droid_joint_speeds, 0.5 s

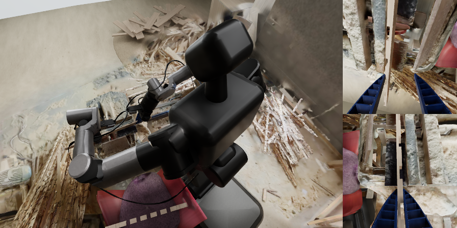R joints -73 -22 78 -81 118 -44 97, 379 152 81, 18 54 -82, 95 -32 0, 9. L joints -41 70 -37 -90 -115 -79 -18, 424 394 124, 16 10 -98, -98 14 -14, 56. Camera -149 340 1017, 39 -35 -85, -67 -74 0

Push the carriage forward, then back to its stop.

[0.00, 0.00, 0.00, 0.00, 0.00, 0.00, 0.00, 1.00, -0.33, -0.10, -0.31, 0.03, -0.20, 0.02, 0.03, 0.45]
